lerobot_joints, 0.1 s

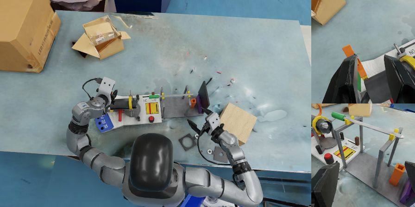R joints 18 -74 -14 -29 68 7 26, 268 -161 171, 68 68 -26, 71 -70 0, 79. L joints -53 69 4 -11 -95 87 32, 349 214 195, 78 -13 -61, -27 -95 -14, 31. Camera -30 9 983, 38 1 -92, 8 -100 2
{"right_j1.pos": 17.8, "right_j2.pos": -73.6, "right_j3.pos": -14.5, "right_j4.pos": -28.9, "right_j5.pos": 67.5, "right_j6.pos": 6.8, "right_j7.pos": 25.8, "right_grip.pos": 99, "left_j1.pos": -52.7, "left_j2.pos": 68.9, "left_j3.pos": 4.2, "left_j4.pos": -11.3, "left_j5.pos": -95.4, "left_j6.pos": 86.8, "left_j7.pos": 32.5, "left_grip.pos": 39}

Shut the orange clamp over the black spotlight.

{"right_j1.pos": 17.8, "right_j2.pos": -73.6, "right_j3.pos": -14.5, "right_j4.pos": -28.9, "right_j5.pos": 67.5, "right_j6.pos": 6.8, "right_j7.pos": 25.8, "right_grip.pos": 100, "left_j1.pos": -42.2, "left_j2.pos": 67.8, "left_j3.pos": 5.8, "left_j4.pos": -14.7, "left_j5.pos": -106.9, "left_j6.pos": 68.8, "left_j7.pos": 54.8, "left_grip.pos": 37}
